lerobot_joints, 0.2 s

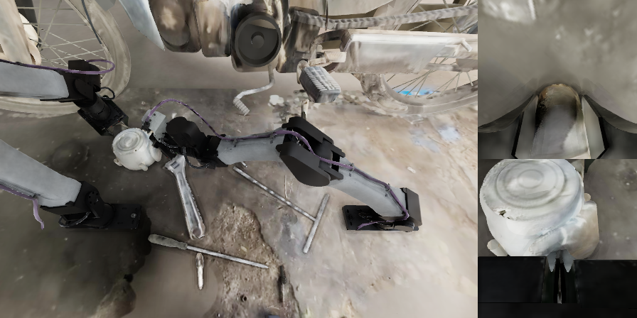R joints 72 158 122 23 1 0, 229 290 42, 32 92 -23, 94 -33 0, 0. L joints 7 97 50 -22 -16 -38, 315 461 17, 30 30 -90, 74 -67 2, 51. Camera -82 12 568, 45 0 -90, 1 -100 1
{"right_j1.pos": 72.1, "right_j2.pos": 158.2, "right_j3.pos": 121.7, "right_j4.pos": 22.9, "right_j5.pos": 1.1, "right_j6.pos": 0.3, "right_grip.pos": 0, "left_j1.pos": 6.7, "left_j2.pos": 97.0, "left_j3.pos": 49.5, "left_j4.pos": -22.2, "left_j5.pos": -15.5, "left_j6.pos": -38.4, "left_grip.pos": 58}

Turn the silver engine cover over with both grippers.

{"right_j1.pos": 72.2, "right_j2.pos": 157.6, "right_j3.pos": 121.3, "right_j4.pos": 22.8, "right_j5.pos": 1.5, "right_j6.pos": 0.5, "right_grip.pos": 0, "left_j1.pos": 5.7, "left_j2.pos": 94.9, "left_j3.pos": 51.6, "left_j4.pos": -24.5, "left_j5.pos": -16.8, "left_j6.pos": -38.4, "left_grip.pos": 11}
